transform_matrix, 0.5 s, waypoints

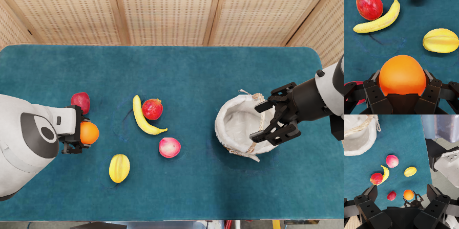R 377 -172 368, -15 55 -82, -92 23 32, 85. L 360 291 141, 18 -29 -94, -98 -18 -13, 68. Camera 175 11 884, 36 2 -93, 12 -99 2
right matrix: -0.364 -0.919 -0.148 0.377 -0.803 0.229 0.550 -0.172 -0.472 0.319 -0.822 0.368; gripper: 0.085
left matrix: 0.131 -0.976 0.176 0.360 -0.939 -0.179 -0.294 0.291 0.318 -0.127 -0.940 0.141; gripper: 0.068

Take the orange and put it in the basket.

right matrix: -0.617 -0.776 -0.129 0.412 -0.465 0.228 0.855 -0.114 -0.634 0.588 -0.502 0.346
left matrix: -0.225 -0.945 0.237 0.381 -0.802 0.041 -0.597 0.158 0.554 -0.325 -0.767 0.200; gripper: 0.028
